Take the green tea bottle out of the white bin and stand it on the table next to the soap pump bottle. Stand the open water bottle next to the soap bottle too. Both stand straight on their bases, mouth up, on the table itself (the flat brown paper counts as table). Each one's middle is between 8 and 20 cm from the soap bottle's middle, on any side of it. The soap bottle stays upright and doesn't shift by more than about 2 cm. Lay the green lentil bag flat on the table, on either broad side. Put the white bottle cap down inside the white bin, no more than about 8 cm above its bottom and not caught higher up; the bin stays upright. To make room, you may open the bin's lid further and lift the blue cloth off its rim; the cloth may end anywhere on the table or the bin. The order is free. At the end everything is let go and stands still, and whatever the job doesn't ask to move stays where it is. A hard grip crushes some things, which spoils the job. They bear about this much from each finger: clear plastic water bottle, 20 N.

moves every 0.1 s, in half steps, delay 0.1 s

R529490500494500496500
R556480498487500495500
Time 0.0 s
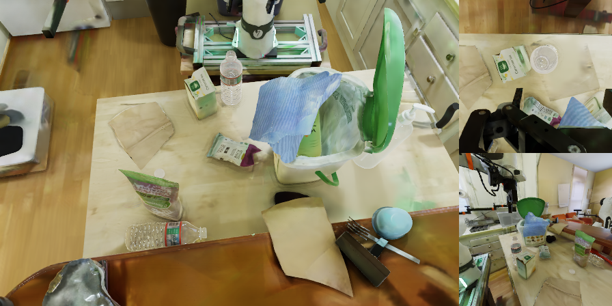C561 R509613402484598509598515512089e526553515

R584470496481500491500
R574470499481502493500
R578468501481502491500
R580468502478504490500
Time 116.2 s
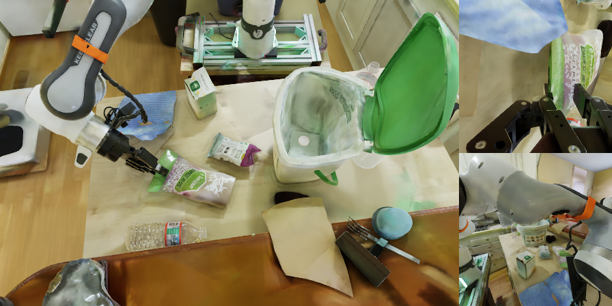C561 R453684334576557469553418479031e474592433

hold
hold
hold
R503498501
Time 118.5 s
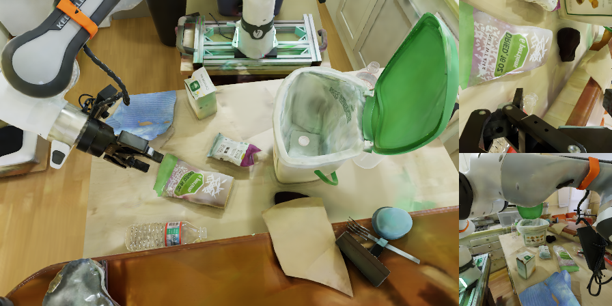C561 R457655325579557476555418485089e477591432

R522476510504522500500
R517494518504512500500
R509510515504508498500
R505518511504506498500
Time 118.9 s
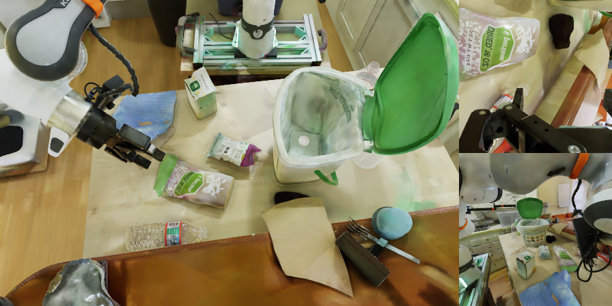C561 R459649325576558471555418481089e480583435

R503518507504506498500
R503514505
R502504504
R501496502
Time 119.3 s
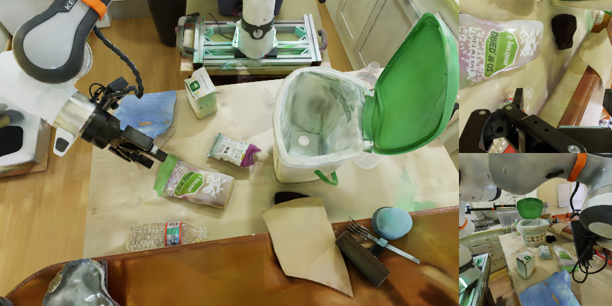C561 R460653326576558470554418479089e481581436

R498492501
R497494499
hold
hold
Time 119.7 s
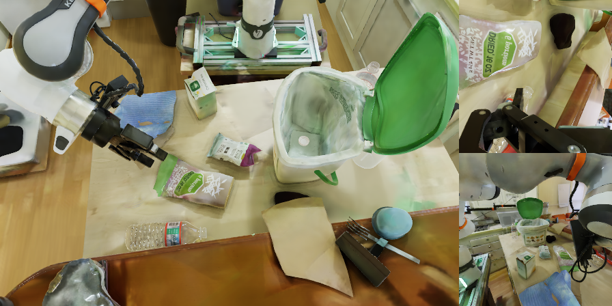C561 R460651326576557469553418479089e481581436

hold
R500504500
R498504501
R498504501
R498504501
R498504501
R498504501
R497504499
R497504499
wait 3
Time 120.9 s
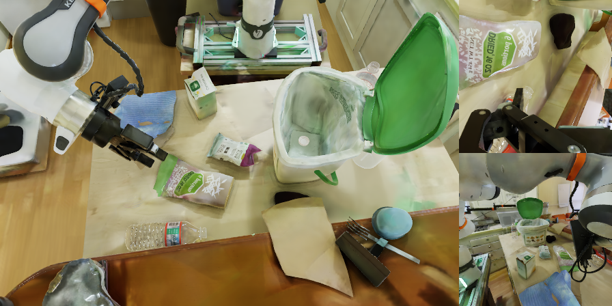C561 R460652326576557470553418478089e481581436

hold
hold
hold
hold
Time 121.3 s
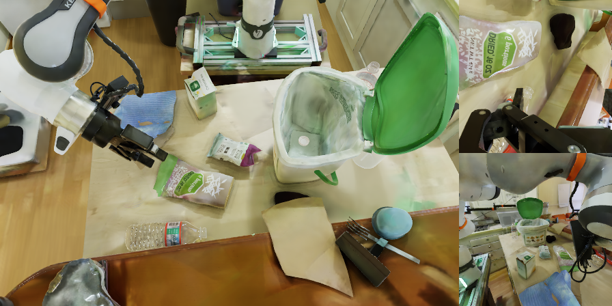C561 R460652326576557470553418478089e481581436

done
